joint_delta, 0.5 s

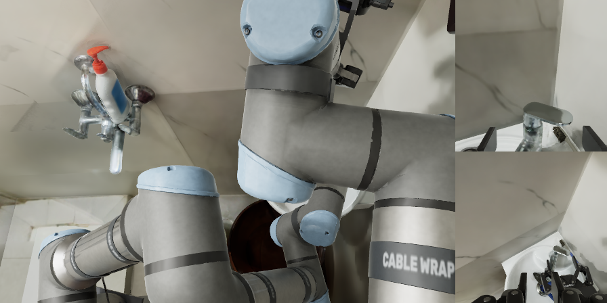R joints 91 -100 97 -115 -99 16, 532 -164 438, 47 -15 -87, -31 -95 0, 28. L joints 22 -39 99 -206 -38 -30, 588 -275 91, 92 -18 -35, -18 -98 1, 85. Camera 190 -133 904, 34 18 -92, 20 -97 -12

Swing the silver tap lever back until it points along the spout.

R500500500500500500501 L502507491492497512499
